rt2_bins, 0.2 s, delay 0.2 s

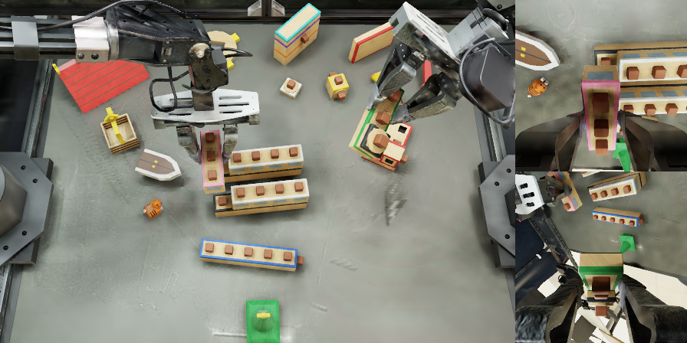R 37 -141 307, -35 59 -73, -28 -81 -52, 31. L 54 86 125, -25 -3 -97, 9 -100 1, 31. Camera -267 12 839, 38 0 -92, 1 -100 0

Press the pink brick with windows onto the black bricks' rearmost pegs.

0 128 128 128 128 128 128 255 128 128 121 128 128 128 255
